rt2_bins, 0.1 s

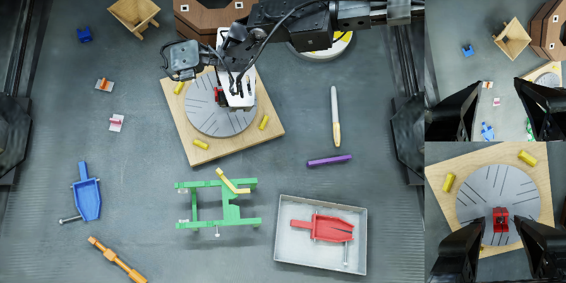R 75 -25 78, -2 25 -97, 99 11 1, 41. L 237 268 203, 16 -29 -94, 3 -95 30, 46. Camera -247 -8 722, 33 1 -94, 0 -100 0

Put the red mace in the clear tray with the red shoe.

0 128 128 128 128 130 127 255 130 130 125 132 141 132 67
